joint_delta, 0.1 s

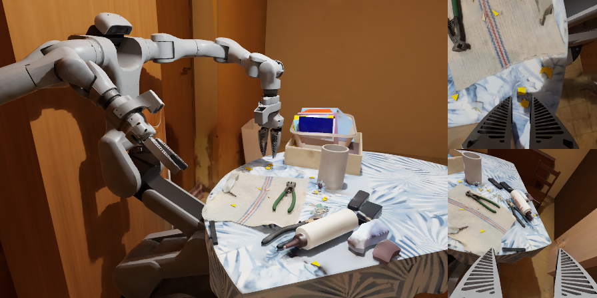R joints -139 -61 64 -166 113 -62 -56, 369 -271 191, 76 0 -65, 30 -89 34, 119. L joints -6 59 100 -109 -3 35 -77, 505 240 67, 3 0 -100, -97 26 -3, 37. Camera 729 -915 510, -32 88 -34, 94 34 0

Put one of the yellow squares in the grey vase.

L466476563529460482539501
